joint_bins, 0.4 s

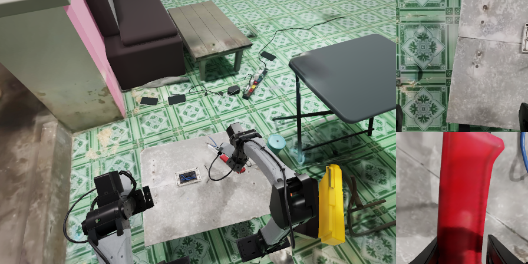R joints 2 103 78 -66 0 -35, 319 -192 77, -3 0 -100, 60 -80 -2, 37. L joints 7 71 77 -77 1 2, 251 234 222, 34 2 -94, 8 -100 0, 98. Camera 77 51 893, 49 -13 -86, -26 -96 0

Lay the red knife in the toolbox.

128 128 128 128 128 127 0 128 128 128 128 128 128 255
